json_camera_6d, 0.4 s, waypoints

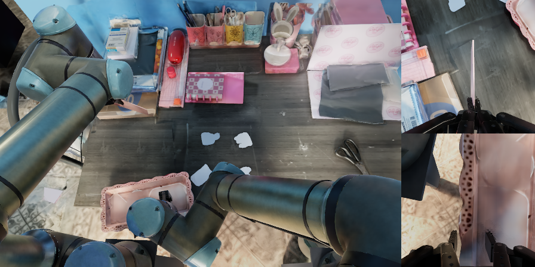R -87 251 832, 7 27 96, -19 -94 28, 42. L -249 -101 835, 20 43 88, -38 86 -34, 2. Camera 863, -10 -44 -89
{"right": {"position": [-0.087, 0.251, 0.832], "rotation": [-0.979, 0.204, 0.010, -0.193, -0.941, 0.276], "gripper": 0.042}, "left": {"position": [-0.249, -0.101, 0.835], "rotation": [0.905, 0.263, -0.334, -0.376, 0.861, -0.342], "gripper": 0.002}}

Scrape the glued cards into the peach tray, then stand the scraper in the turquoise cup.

{"right": {"position": [-0.087, 0.255, 0.834], "rotation": [-0.977, 0.212, -0.016, -0.204, -0.955, -0.214], "gripper": 0.041}, "left": {"position": [-0.249, -0.101, 0.835], "rotation": [0.905, 0.263, -0.334, -0.376, 0.861, -0.342], "gripper": 0.000}}
